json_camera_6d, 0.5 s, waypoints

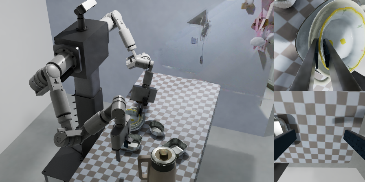R -73 308 1590, 3 83 56, -35 53 -77, 94. L 10 146 1944, -24 95 22, -87 -11 -47, 8. Camera 1280, 0 -83 -56
{"right": {"position": [-0.073, 0.308, 1.590], "rotation": [0.937, 0.174, -0.303, -0.348, 0.529, -0.774], "gripper": 0.094}, "left": {"position": [0.010, 0.146, 1.944], "rotation": [0.426, 0.302, -0.853, -0.873, -0.109, -0.475], "gripper": 0.008}}

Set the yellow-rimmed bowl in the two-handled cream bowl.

{"right": {"position": [-0.073, 0.308, 1.590], "rotation": [0.937, 0.174, -0.303, -0.348, 0.529, -0.774], "gripper": 0.094}, "left": {"position": [0.023, 0.110, 1.925], "rotation": [0.426, 0.302, -0.853, -0.874, -0.107, -0.474], "gripper": 0.021}}
